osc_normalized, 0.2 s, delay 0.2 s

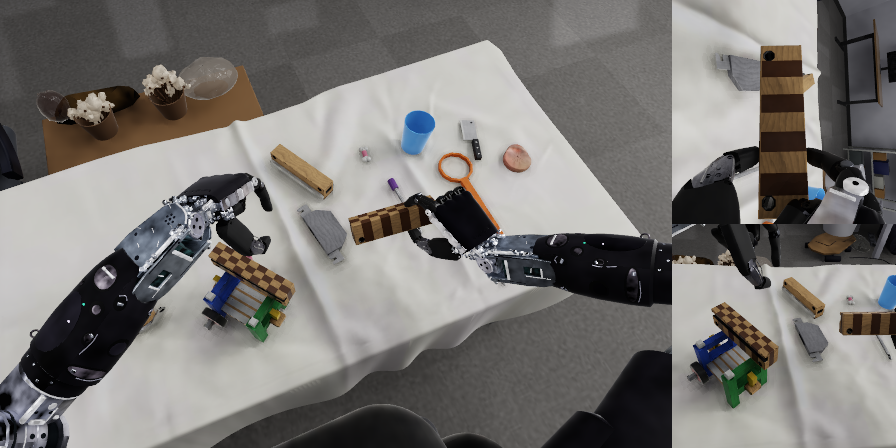R 379 -254 137, 77 37 -52, 57 -2 82, 37, tips 28 11 145, 17 70 142, 2 26 75, -14 30 76, -32 34 79. L 415 -28 219, -7 -48 -88, 91 -39 13, 38, tips -15 18 141, -6 79 137, 6 33 70, 22 35 69, 39 39 69. Camera 125 -7 764, 41 -18 -89, -39 -92 1

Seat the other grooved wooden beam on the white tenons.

[0.009, 0.196, 0.059, -0.101, -0.273, -0.082, 1.00, 0.000, 0.000, 0.000, 0.000, 0.000, 0.000, 0.000, 0.000, 0.000, 0.000, 0.000, 0.000, 0.000, 0.000, 0.000, 0.000, -0.019, -0.039, -0.004, 0.006, -0.003, 0.14, 0.000, 0.000, 0.000, 0.000, 0.000, 0.000, 0.000, 0.000, 0.000, 0.000, 0.000, 0.000, 0.000, 0.000, 0.000]
